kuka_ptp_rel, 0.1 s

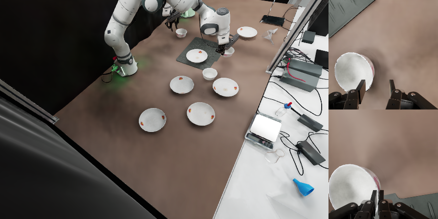R joints 33 42 3 -90 13 147 41, 623 -71 92, 13 29 -95, -29 -90 -31, 7. L joints -50 16 -33 -127 21 127 -66, 103 42 107, 11 20 -97, -51 -83 -23, 44. Camera 850 -1139 860, -36 42 -83, 83 55 -8

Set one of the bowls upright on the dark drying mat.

R: PTP_REL {A1 0.04, A2 0.01, A3 -0.01, A4 0.05, A5 -0.02, A6 -0.03, A7 0.05}
R: GRIP(0.3)
L: PTP_REL {A1 0.06, A2 0.08, A3 -0.04, A4 0.10, A5 -0.05, A6 -0.05, A7 0.23}
L: GRIP(44.4)
